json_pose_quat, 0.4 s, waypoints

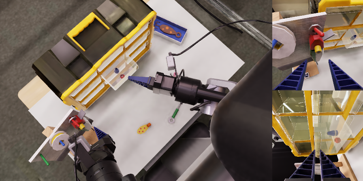R 336 -52 196, 89 45 -7, -6 -4 -100, 13. L 293 179 246, 76 -17 -62, -17 -98 6, 55. Camera 178 82 1016, 14 -14 -98, -71 -71 0
{"right": {"position": [0.336, -0.052, 0.196], "rotation": [0.579, -0.624, 0.381, -0.360], "gripper": 0.013}, "left": {"position": [0.293, 0.179, 0.246], "rotation": [0.065, 0.899, -0.065, 0.429], "gripper": 0.055}}

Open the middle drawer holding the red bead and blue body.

{"right": {"position": [0.310, -0.051, 0.196], "rotation": [0.579, -0.624, 0.380, -0.360], "gripper": 0.000}, "left": {"rotation": [0.064, 0.899, -0.066, 0.429]}}
